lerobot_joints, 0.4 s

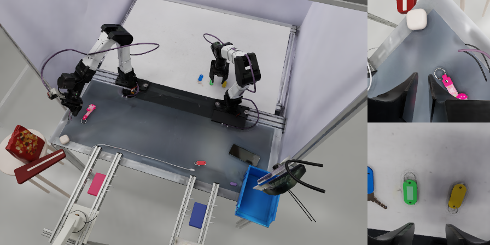R joints 37 76 44 -55 2 29, 135 -186 56, 8 1 -100, 15 -99 0, 44. L joints 148 81 50 -12 -5 19, -333 477 122, -67 31 -68, 63 71 -30, 15. Camera -797 -288 1351, 42 14 -89, 30 -95 -1
{"right_j1.pos": 37.3, "right_j2.pos": 75.7, "right_j3.pos": 43.9, "right_j4.pos": -54.8, "right_j5.pos": 2.0, "right_j6.pos": 29.0, "right_grip.pos": 51, "left_j1.pos": 148.2, "left_j2.pos": 80.9, "left_j3.pos": 49.8, "left_j4.pos": -11.9, "left_j5.pos": -4.8, "left_j6.pos": 19.1, "left_grip.pos": 17}

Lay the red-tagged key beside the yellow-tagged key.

{"right_j1.pos": 56.3, "right_j2.pos": 73.5, "right_j3.pos": 45.9, "right_j4.pos": -58.7, "right_j5.pos": 3.7, "right_j6.pos": 40.5, "right_grip.pos": 51, "left_j1.pos": 148.2, "left_j2.pos": 80.9, "left_j3.pos": 49.8, "left_j4.pos": -11.9, "left_j5.pos": -4.8, "left_j6.pos": 19.1, "left_grip.pos": 19}
